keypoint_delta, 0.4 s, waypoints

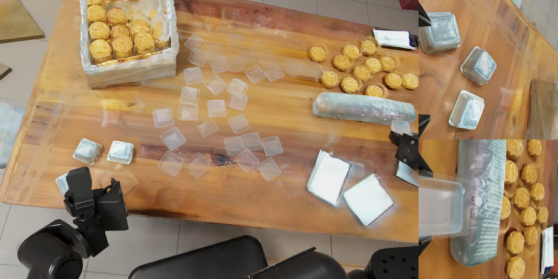R 820 905 423, -2 71 70, 100 0 2, 66. L -183 909 210, -20 70 68, 96 0 29, 98. Camera 990, 15 92 37, 99 -16 0

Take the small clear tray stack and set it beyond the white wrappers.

R519531496515501505506500495 L487506493477502508480500475
